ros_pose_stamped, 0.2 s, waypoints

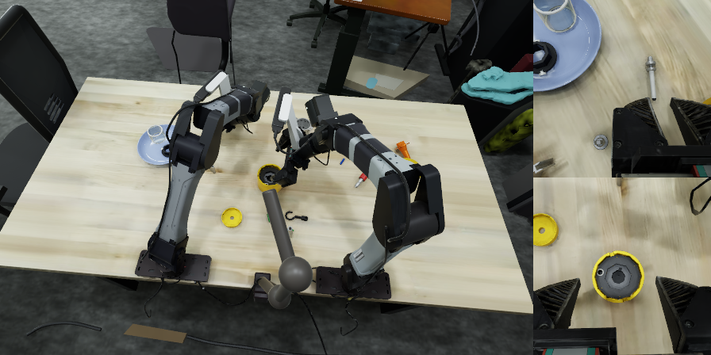R 296 -7 135, 7 65 -76, 100 -8 1, 92. L 500 217 54, 34 69 -63, 89 -45 0, 26. Camera -170 -8 846, 50 3 -87, 9 -100 2
right_pose: {position: {x: 0.2957, y: -0.0073, z: 0.1349}, orientation: {x: -0.688, y: -0.636, z: -0.261, w: 0.231}}
right_gripper: {position: 0.0921}
left_pose: {position: {x: 0.5005, y: 0.2167, z: 0.0542}, orientation: {x: -0.770, y: -0.474, z: -0.363, w: 0.226}}
left_gripper: {position: 0.0256}

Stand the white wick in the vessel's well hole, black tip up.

right_pose: {position: {x: 0.2957, y: -0.0073, z: 0.1351}, orientation: {x: -0.688, y: -0.636, z: -0.262, w: 0.231}}
right_gripper: {position: 0.0930}
left_pose: {position: {x: 0.5030, y: 0.2212, z: 0.0387}, orientation: {x: -0.761, y: -0.487, z: -0.362, w: 0.230}}
left_gripper: {position: 0.0243}
